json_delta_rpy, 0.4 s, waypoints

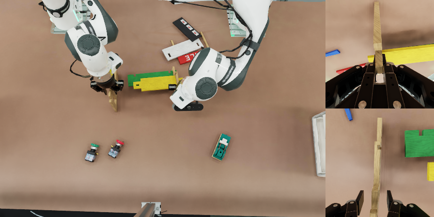R 490 -206 125, 0 -4 -100, -6 100 -4, 44. L 458 109 120, -44 -15 -89, 6 -99 13, 11. Camera 891 38 1033, -34 -1 -94, -1 100 0

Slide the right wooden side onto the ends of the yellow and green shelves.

{"right": {"position": {"x": -6.0, "y": -0.4, "z": -12.3}, "rotation": {"roll": 2.2, "pitch": 0.2, "yaw": -1.5}, "grip": 0.49}, "left": {"position": {"x": -0.1, "y": 7.9, "z": 0.1}, "rotation": {"roll": -0.6, "pitch": -1.1, "yaw": -0.5}, "grip": 0.00}}
